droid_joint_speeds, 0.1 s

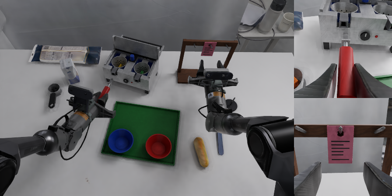R joints 28 127 -59 18 -62 -8, 554 -239 136, 100 -5 0, -5 -100 -1, 53. L joints -19 110 -46 1 -37 -3, 456 139 78, 86 -30 -40, -33 -95 2, 19. Camera 39 -18 722, 54 0 -84, 0 -100 0

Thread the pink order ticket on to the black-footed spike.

[0.00, 0.00, 0.00, 0.00, 0.00, 0.00, 0.49, 0.01, -0.02, -0.01, 0.03, 0.04, -0.01, 1.00]
